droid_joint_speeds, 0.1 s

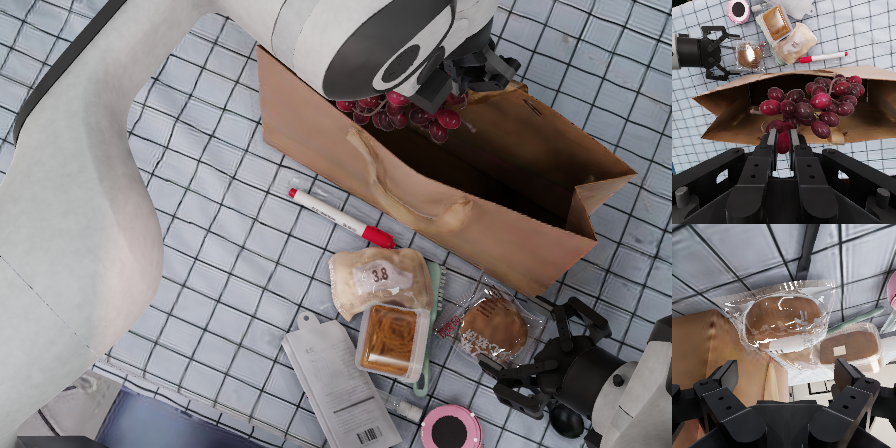R joints 15 17 -26 -146 83 118 -16, 426 -173 70, 19 79 -58, -95 30 10, 85. L joints -25 7 4 -89 -10 99 128, 560 -1 437, -1 -17 -99, 20 97 -16, 10. Camera 235 -37 1350, 17 8 -98, 41 -91 0

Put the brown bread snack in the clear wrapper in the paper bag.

[0.00, 0.03, 0.02, 0.01, 0.03, 0.00, -0.02, 0.00, 0.01, 0.09, 0.01, 0.11, 0.00, -0.03, 0.03, 1.00]
